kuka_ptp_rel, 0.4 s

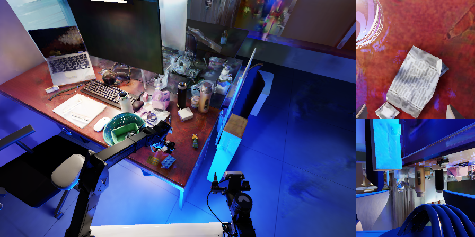R joints -3 3 0 -11 -3 1, 238 -301 88, 96 1 -27, 0 100 4, 88. L joints -37 128 106 -45 -7 -13, 426 -7 39, 36 -15 -92, -40 -92 -1, 69. Camera -58 -69 839, 65 -3 -76, -3 -100 1

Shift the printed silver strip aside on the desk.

R: GRIP(87.8)
L: PTP_REL {A1 0.06, A2 0.98, A3 0.16, A4 0.85, A5 0.01, A6 0.06}
L: GRIP(70.0)
